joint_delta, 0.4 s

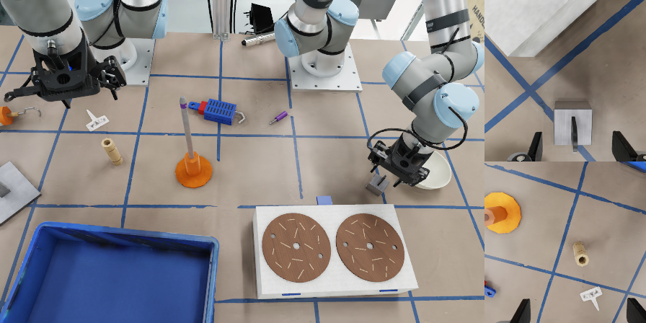R joints 90 -93 96 -87 -94 -17, 441 -256 299, -12 -6 -99, 28 -96 3, 88. L joints -65 -101 -119 -50 90 65, 493 454 70, 1 0 -100, -65 -76 0, 66. Camera 878 10 813, -50 6 -86, 2 100 6

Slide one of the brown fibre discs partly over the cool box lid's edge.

L502527523449500502464
